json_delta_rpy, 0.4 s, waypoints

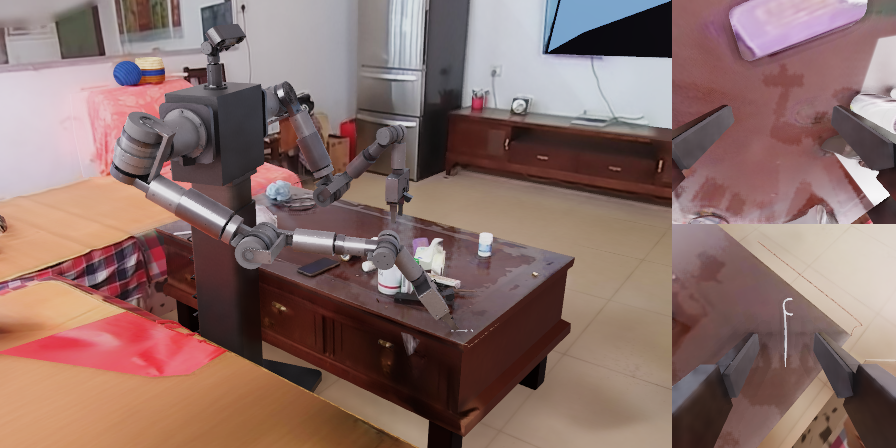R 755 -123 30, 55 25 -80, 42 -91 1, 45. L 454 423 117, 1 -1 -100, -2 -100 1, 80. Camera 991 -1675 873, -32 88 -34, 94 34 0

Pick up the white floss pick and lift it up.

{"right": {"position": {"x": -1.3, "y": 1.3, "z": -5.5}, "rotation": {"roll": 0.2, "pitch": -0.2, "yaw": 0.1}, "grip": 0.35}, "left": {"position": {"x": 0.0, "y": 0.2, "z": -0.2}}}
